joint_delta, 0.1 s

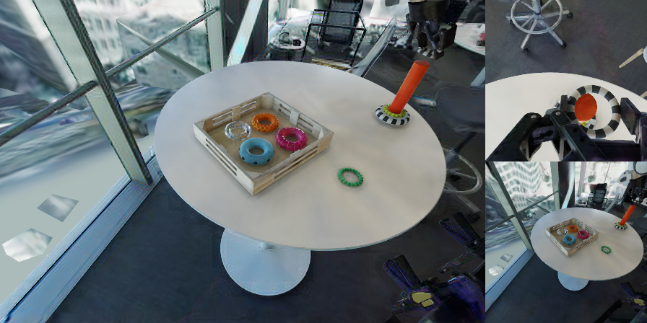R joints -2 28 -10 -93 -32 111 -65, 619 -241 231, -19 -55 -81, -94 33 0, 60. Camera 290 524 479, 60 -34 -73, -48 -88 1

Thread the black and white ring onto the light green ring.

R485514500518502515469480
